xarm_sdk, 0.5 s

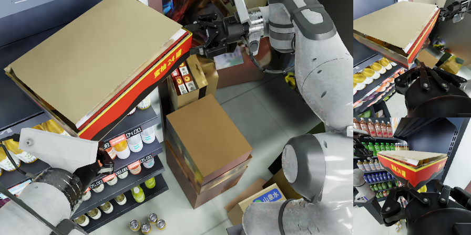R 562 -159 44, 17 97 -20, 98 -17 0, 88. L 288 145 55, 67 -37 -64, -49 -87 -1, 0. Camera -12 47 660, 47 -14 -87, -29 -96 0
right.set_servo_cartesian([562.3, -159.1, 44.4, -178.7, -78.5, 78.7])
right.set_gripper_position(847)
left.set_servo_cartesian([287.6, 144.6, 54.5, -179.3, -49.9, -29.6])
left.set_gripper_position(0)

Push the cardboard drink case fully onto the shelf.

right.set_servo_cartesian([547.9, -113.1, 47.0, -178.0, -79.6, 77.1])
left.set_servo_cartesian([317.2, 124.0, 52.0, -179.6, -54.8, -21.8])
